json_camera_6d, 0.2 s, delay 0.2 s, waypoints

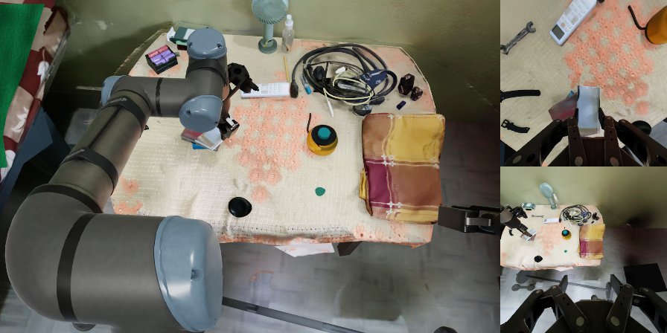R 334 71 573, 3 -1 100, 100 6 -3, 88. L -83 -94 1013, 0 46 89, 72 62 -32, 43. Camera 948, 0 -45 -89
{"right": {"position": [0.334, 0.071, 0.573], "rotation": [0.064, -0.998, -0.008, 0.997, 0.064, -0.034], "gripper": 0.088}, "left": {"position": [-0.083, -0.094, 1.013], "rotation": [0.697, -0.639, 0.325, 0.717, 0.618, -0.321], "gripper": 0.043}}

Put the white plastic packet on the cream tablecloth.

{"right": {"position": [0.334, 0.071, 0.573], "rotation": [0.064, -0.998, -0.008, 0.997, 0.064, -0.034], "gripper": 0.088}, "left": {"position": [0.027, -0.036, 1.017], "rotation": [0.059, -0.889, 0.453, 0.998, 0.050, -0.032], "gripper": 0.003}}
